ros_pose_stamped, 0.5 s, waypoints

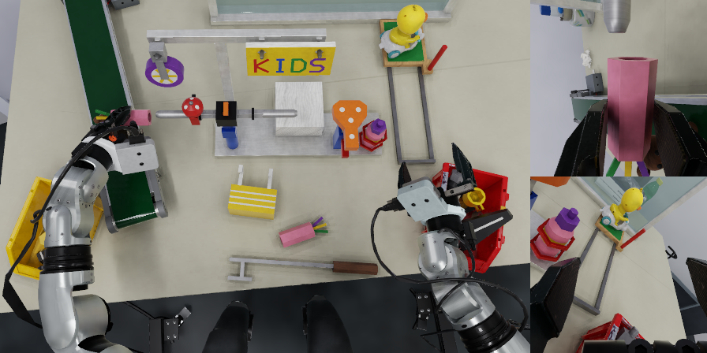R 357 -253 158, 99 2 -17, 13 -71 70, 81. L 445 239 141, 83 -25 -50, -51 1 -86, 29. Camera 138 14 821, 28 0 -96, -2 -100 0
right_pose: {position: {x: 0.3573, y: -0.2528, z: 0.1581}, orientation: {x: 0.704, y: 0.298, z: 0.598, w: 0.241}}
right_gripper: {position: 0.0812}
left_pose: {position: {x: 0.4446, y: 0.2389, z: 0.1412}, orientation: {x: -0.563, y: 0.658, z: -0.422, w: 0.268}}
left_gripper: {position: 0.0294}

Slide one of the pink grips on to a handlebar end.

right_pose: {position: {x: 0.3574, y: -0.2527, z: 0.1583}, orientation: {x: 0.704, y: 0.298, z: 0.598, w: 0.241}}
right_gripper: {position: 0.0815}
left_pose: {position: {x: 0.4467, y: 0.2334, z: 0.1504}, orientation: {x: -0.556, y: 0.656, z: -0.432, w: 0.273}}
left_gripper: {position: 0.0184}
